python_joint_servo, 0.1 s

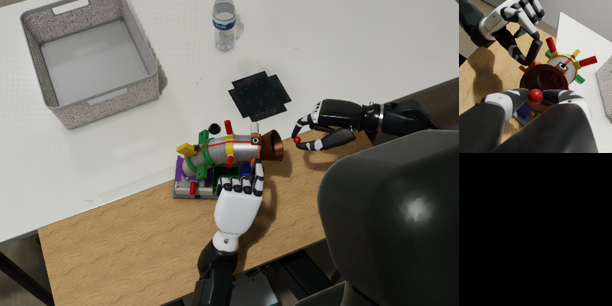R joints -32 -41 6 -9 1 -4 51, 420 -139 211, 1 91 -41, 89 18 43, 12, tips -22 58 215, -15 88 209, -21 60 145, -42 70 137, -64 81 133. L joints -16 3 -30 7 108 11 51, 401 -39 193, 68 -73 1, -14 -12 98, 53, tips 22 78 187, 16 151 183, 26 99 132, 45 106 120, 66 117 112. Camera -4 184 1107, 44 -18 -88, -38 -93 0
right.servo_j([-0.557, -0.709, 0.103, -0.156, 0.009, -0.076, 0.898])
right.gripper.move(0.012)
right.move_thumb(-0.022, 0.058, 0.215)
right.move_index(-0.015, 0.088, 0.209)
right.move_middle(-0.021, 0.060, 0.145)
right.move_ring(-0.042, 0.070, 0.137)
right.move_little(-0.064, 0.081, 0.133)
left.servo_j([-0.287, 0.057, -0.523, 0.124, 1.879, 0.198, 0.895])
left.gripper.move(0.053)
left.move_thumb(0.022, 0.078, 0.187)
left.move_index(0.016, 0.151, 0.183)
left.move_middle(0.026, 0.099, 0.132)
left.move_ring(0.045, 0.106, 0.120)
left.move_little(0.066, 0.117, 0.112)

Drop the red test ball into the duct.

right.servo_j([-0.562, -0.696, 0.114, -0.155, 0.000, -0.075, 0.897])
right.gripper.move(0.000)
right.move_index(-0.015, 0.089, 0.209)
left.servo_j([-0.263, 0.018, -0.473, 0.129, 1.888, 0.157, 0.916])
left.gripper.move(0.006)
